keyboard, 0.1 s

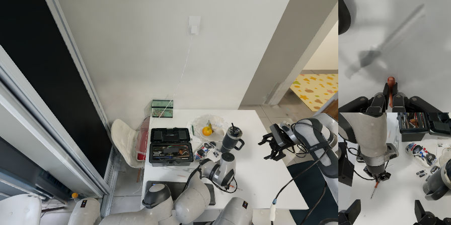R 551 812 462, -50 87 2, 4 0 100, 89. L 427 1131 386, 25 96 -9, 36 0 93, 10. Camera 1146, 1 73 69, 100 -2 0

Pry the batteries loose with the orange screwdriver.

L> a5 r14 i1 e4 x10
